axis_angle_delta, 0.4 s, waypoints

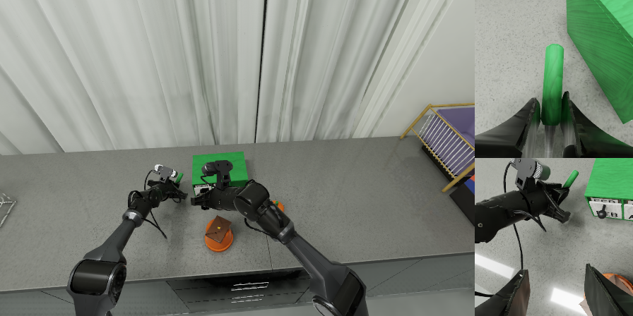R 329 38 268, 50 55 -67, 36 -84 -41, 41. L 515 184 76, 73 -21 -65, -38 -91 -14, 14. Camera -50 -27 854, 66 -4 -75, -7 -100 0

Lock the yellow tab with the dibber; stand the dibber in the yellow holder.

right position: 0.6 -0.4 1.0; rotation: -0.16 -0.96 -0.23 3.7; gripper: 4.2
left position: -2.1 -3.2 5.0; rotation: -0.25 -0.97 0.02 16.8; gripper: 0.0
